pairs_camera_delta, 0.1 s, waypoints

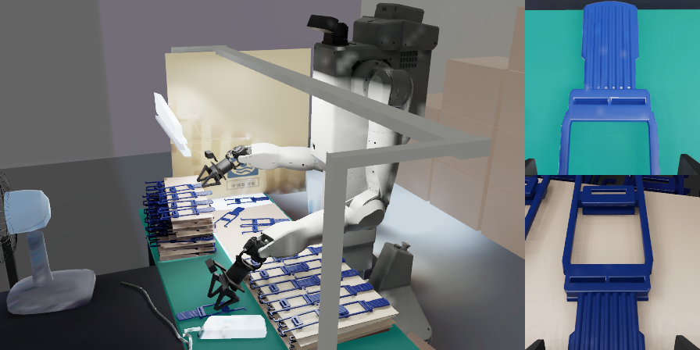R -259 31 2180, -80 57 -20, -43 -31 85, 61. L -151 393 1599, -64 77 3, -34 -32 88, 68. Camera 960, 0 -94 -34

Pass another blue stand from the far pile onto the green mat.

R: position x=-3 y=+6 z=+0 rotation rx=+0.4 ry=-0.2 rz=+0.1 grip=+1 | L: position x=+11 y=-30 z=-8 rotation rx=-0.3 ry=+0.3 rz=-0.1 grip=+1
